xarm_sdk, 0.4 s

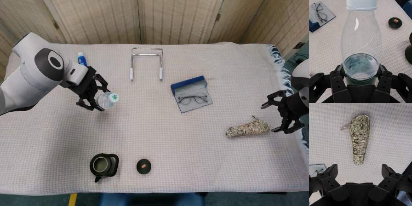R 460 -429 157, -9 33 -94, -97 -25 0, 85. L 498 196 158, -16 -54 -83, -94 35 -5, 56. Camera 190 -19 858, 41 3 -91, 6 -100 0
right.set_servo_cartesian([460.3, -429.3, 157.2, 179.9, 20.0, -75.3])
right.set_gripper_position(847)
left.set_servo_cartesian([498.2, 196.4, 157.7, -176.4, -34.2, -112.6])
left.set_gripper_position(563)

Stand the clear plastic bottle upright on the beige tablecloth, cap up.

right.set_servo_cartesian([460.2, -429.2, 157.1, 180.0, 20.0, -75.3])
right.set_gripper_position(850)
left.set_servo_cartesian([494.4, 228.5, 154.0, -176.8, -51.2, -110.2])
left.set_gripper_position(162)
